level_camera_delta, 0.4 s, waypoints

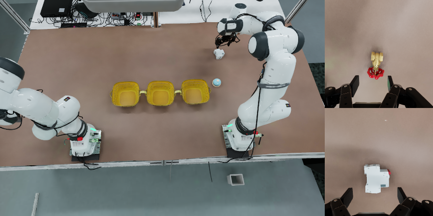R 469 1096 961, 0 100 -1, 97 1 25, 87. L -794 1095 434, 34 91 22, -54 0 84, 60. Camera 1197, -1 93 37, 100 1 0

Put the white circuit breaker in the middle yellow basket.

R501582503501501500501 L500500500500500500499
